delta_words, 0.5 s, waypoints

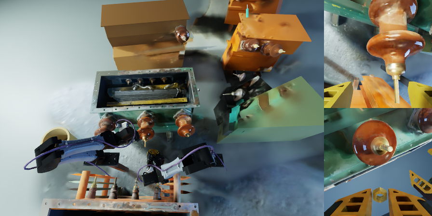R -54 964 190, -34 45 83, -91 -39 -15, 14. L -180 962 281, 30 87 39, 88 -41 24, 57. Camera 1767, 1 89 45, 100 -1 0

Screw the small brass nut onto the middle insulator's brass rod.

R left 29 down 26 tipaway 6 cw 2 tipright 23 close 14 L left 57 down 1 near 13 tipnear 2 cw 2 tipleft 3 open 1
